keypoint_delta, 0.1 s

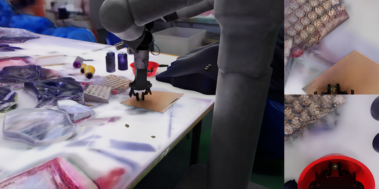R -11 428 1326, -10 99 -4, -30 0 95, 15. L -8 425 983, -3 99 10, 95 0 31, 16. Camera 442, 0 39 92, 100 0 0

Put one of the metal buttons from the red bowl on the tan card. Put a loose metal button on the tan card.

R500500500498500505501500495 L500501500495500498506500502
